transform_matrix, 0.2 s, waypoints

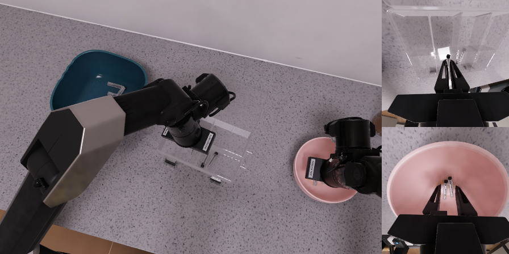R 380 -250 25, 24 1 -97, 5 -100 0, 32. L 362 50 50, 6 -16 -98, -16 -97 15, 8. Camera 141 0 748, 35 9 -93, 25 -97 0
right matrix: 0.968 0.052 0.245 0.380 0.051 -0.999 0.010 -0.250 0.245 0.002 -0.970 0.025; gripper: 0.032
left matrix: 0.985 -0.163 0.061 0.362 -0.152 -0.975 -0.164 0.050 0.086 0.152 -0.985 0.050; gripper: 0.008

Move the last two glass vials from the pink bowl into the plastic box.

right matrix: 0.968 0.050 0.244 0.382 0.049 -0.999 0.009 -0.250 0.244 0.003 -0.970 0.019
left matrix: 0.986 -0.163 0.034 0.359 -0.157 -0.977 -0.144 0.052 0.057 0.137 -0.989 0.031; gripper: 0.000
